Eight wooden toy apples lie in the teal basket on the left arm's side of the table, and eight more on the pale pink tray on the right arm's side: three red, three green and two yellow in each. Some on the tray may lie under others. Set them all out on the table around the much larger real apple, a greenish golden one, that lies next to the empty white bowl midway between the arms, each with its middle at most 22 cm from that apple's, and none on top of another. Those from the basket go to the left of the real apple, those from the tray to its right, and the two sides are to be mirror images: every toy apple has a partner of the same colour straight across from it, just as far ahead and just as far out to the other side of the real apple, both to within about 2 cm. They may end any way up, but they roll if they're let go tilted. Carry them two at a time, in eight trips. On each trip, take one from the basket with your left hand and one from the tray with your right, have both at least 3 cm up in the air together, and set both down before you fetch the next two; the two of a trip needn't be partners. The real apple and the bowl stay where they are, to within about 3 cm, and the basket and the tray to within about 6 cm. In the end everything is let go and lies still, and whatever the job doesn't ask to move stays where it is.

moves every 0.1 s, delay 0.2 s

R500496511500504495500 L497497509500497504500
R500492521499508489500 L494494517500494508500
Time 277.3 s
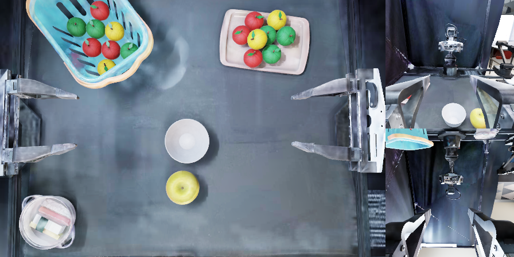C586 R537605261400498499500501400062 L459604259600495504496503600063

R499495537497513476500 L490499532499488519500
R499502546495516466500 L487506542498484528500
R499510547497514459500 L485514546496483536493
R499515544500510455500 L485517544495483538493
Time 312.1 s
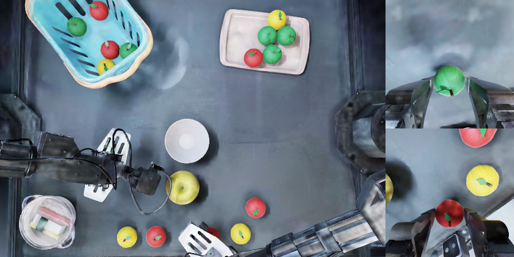C586 R509675195499600498575499434046 L450678242485599504537502593043

R501507501501500499513 L500502501500500501515
R500506501 L500501501
R501507501
R501507501
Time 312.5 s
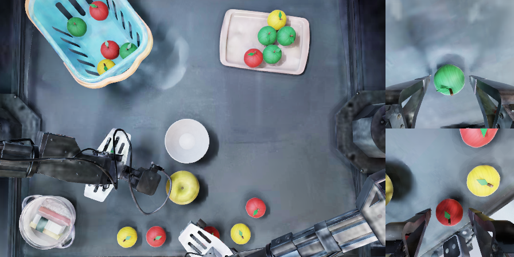C586 R509675195499600498576499434061 L450678242485599504537502593062

R501506500
R499489499500500500500 L505491500500499499500
R497472498499500501500 L509481499500499497500
R501455509499503501500 L511468498500499496500
R505443519499505501500 L512460499499499496500
R512447541499513500500 L508452505499497497500
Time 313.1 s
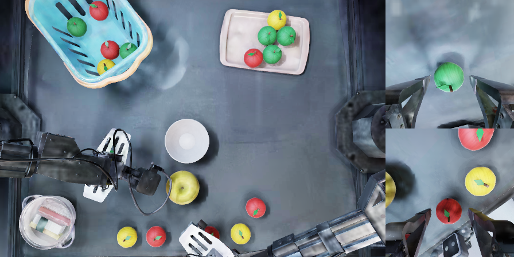C586 R509671196500600498575499434061 L450676242484599504537502593062

R517456561499519500500 L506446510499495497500
R519467575498526499500 L503446521499490496500
R521474579498530499500 L502448530498486495500
R524481579498533499500 L503454539497481494500
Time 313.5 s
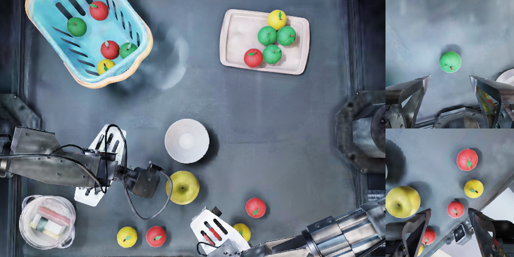C586 R514653209498600497565499424061 L451661243485599503535502594062

R526485578498535499500 L502458544497479493500
R526489578498538499500 L502464548497476491500
R525491579498540499500 L501468550497475490500
R526494579498543499500 L501473553498473489500
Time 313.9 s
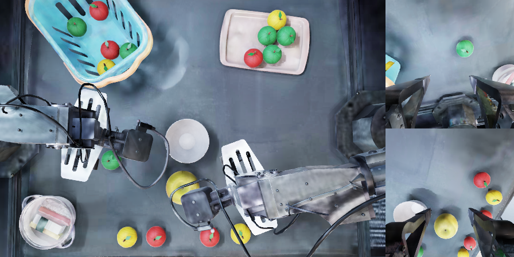C586 R522645237496600495529496404061 L450647256490600498515504599062

R526496580498545499500 L502476554498472489500
R527498580497546499500 L501482556499472488500
R527500580497547500500 L501486556500472488500
R526501581498547500500 L500494557500473489500
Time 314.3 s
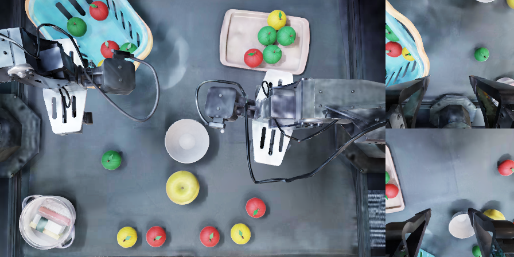C586 R531640265493600495477494403061 L449639273502600494485507599062

R525501581498547501500 L499501557500474490500
R525505581498545500500 L499509556501476491500
R525508582498544500500 L498516555501477493500
R524512583499541500500 L498527546501482495500
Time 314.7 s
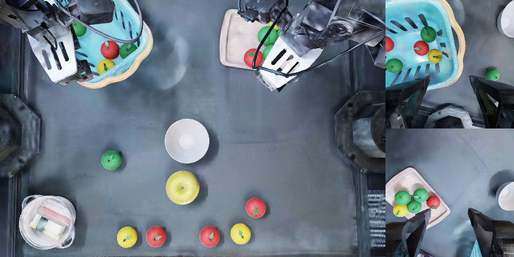C586 R541639293489599499428491432061 L448638292517599497457510590062

R524515583499539501500 L498534539501485496500
R521527569499530500500 L499539524501491498500
R519539556498523499500 L500541514500495499500
R510543533499512499500 L500534506
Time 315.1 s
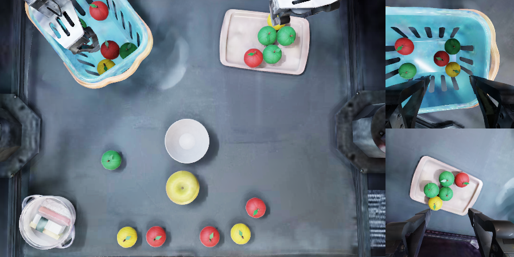C586 R550642320488599503404489474061 L447647307522597503440512579062

R505543517499505499500 L500526504
R502531506 L499515504
R502520503 L499507504
R502511502 L498502503
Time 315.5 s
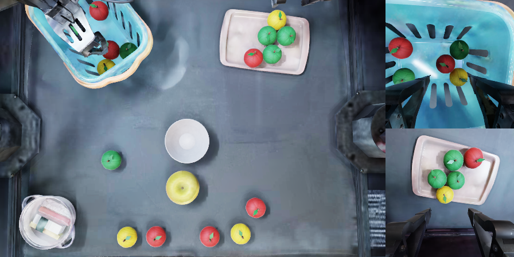C586 R553653330488599505401489489061 L448658308523597503439512578062

R503510501 L498501503
R503509501 L498501503
R503509502 L499501503
R502508502 L499501503
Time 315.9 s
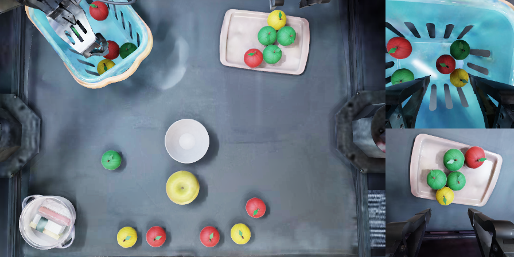C586 R553655330488599505401489489061 L448659308523597503439512578062

R502508502 L499501503
R502508502 L498501503
R502508502 L498501503
R502508502 L499500503
R503508503 L499500503
R502508502 L499500503
R502505502 L499500503
R502505502 L499501503
R502505502 L499500503
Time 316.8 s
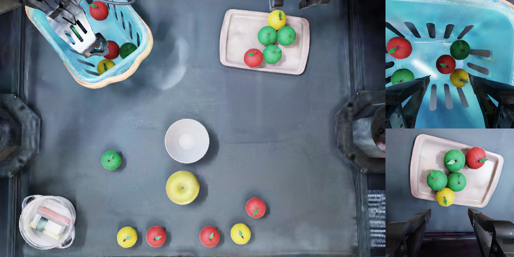C586 R553656330489599505401489489061 L448659308523597503439512578062

R502505502 L499500502
R502505502
R502505502
R502504502
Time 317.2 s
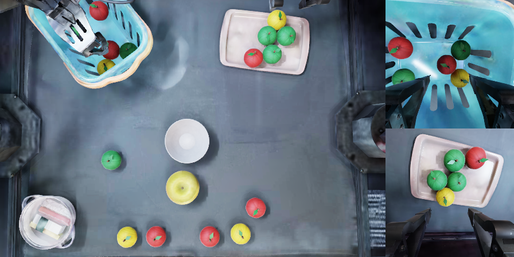C586 R553656330489599504401489489061 L447659309523597503438512578062

R501502501
hold
hold
hold
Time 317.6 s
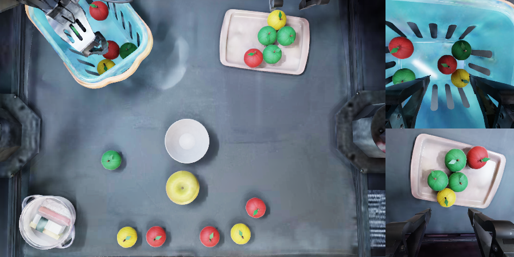C586 R554657330489599504401490489061 L447659309523597503438512577062

R500510501 L500511500
R500521501501501500500 L500521500
R500533500 L501533501
R500539499502501500500 L502539501
R499535499 L503534500
R499528499 L503527499
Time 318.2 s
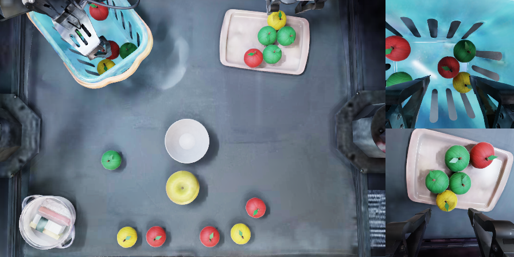C586 R554665331489599505401490490061 L447666309523597503438512577062

R498521499 L504520498
R498519498 L505518498
R498512498 L504511497
R498506497 L502505496
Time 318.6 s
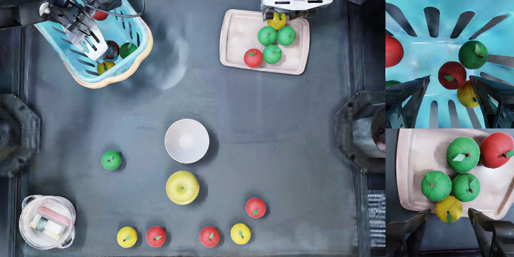C586 R554674332489599506401490491061 L448676310523597503437512577062

R498501497500500500468 L502502496500501500468
R498501496500500500468 L502501496500502500468
R498501496500500500481 L501501496500502500480
R499501496500500499485 L501501496499502500487
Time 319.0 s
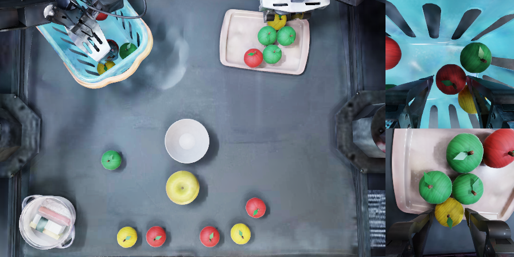C586 R554676332489599507401490491047 L449678310523597504437512576047

R498501496500499499485 L501501496499501500487
R498501496499499500485 L501501496499501501487
R497490498500500501490 L503488498501501500490
R495478501501500501490 L505474500501501499490
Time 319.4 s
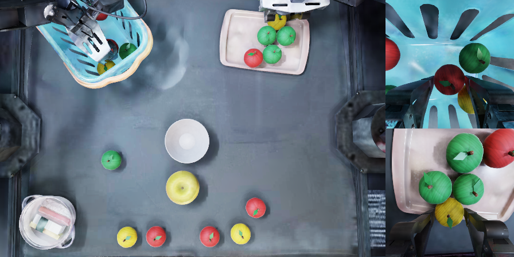C586 R554676332489599507401490491045 L449678310524597503437513577044

R494466501 L506453501502501498490
R495458502503499502490 L507438501503501497490
R494453493502497501490 L504429491502503498490
R491451486501495501490 L503423482502506499490
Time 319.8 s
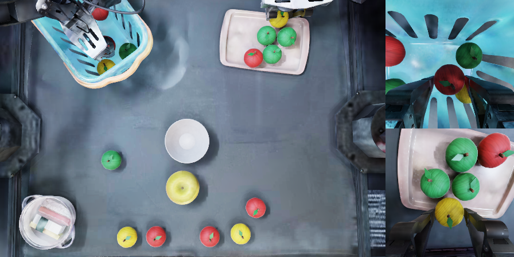C586 R554671332489599506401490491045 L449669310523597503437513577044

R485454470499488500490 L503428464502511499490
R480460457497483498490 L503435451502515498490
R477468447496477496490 L502452437501521499490
R476474443495474495490 L500465429500524500490
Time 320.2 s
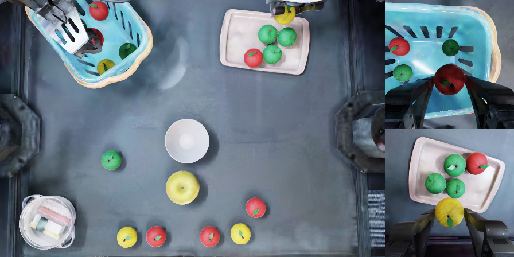C586 R552657326490599504402491483045 L449646302524597502443513581044

R477482442494472494490 L500478424500527500490
R478487442493471492490 L499486422500529499490
R477490441494470491490 L498498421500531500490
R477491440495469490490 L498504421500532500490
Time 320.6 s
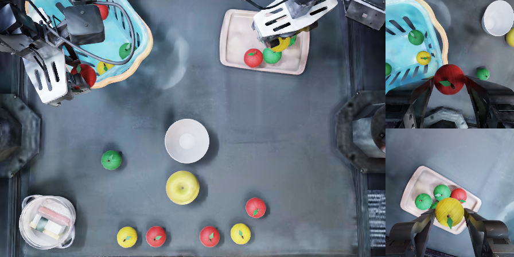C586 R544650307498600495411496454045 L449635278524597495468513594044

R477494440496469490490 L498513421500532501490
R478497440497469490490 L499518422500532501490
R478501440498470491490 L499524423501531502490
R478504441499470491490 L499527424501529501490
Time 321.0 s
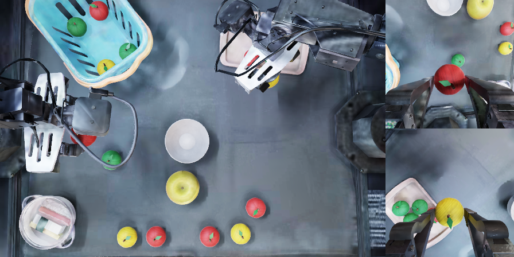C586 R537648286513599490434501425045 L450637251520597487505513599044

R480512445500473492490 L498532427500526500490
R481518449501477494490 L498536429500524500490
R488528465501485496490 L498545443500519501490
R495536478501491498490 L498551455500515500490
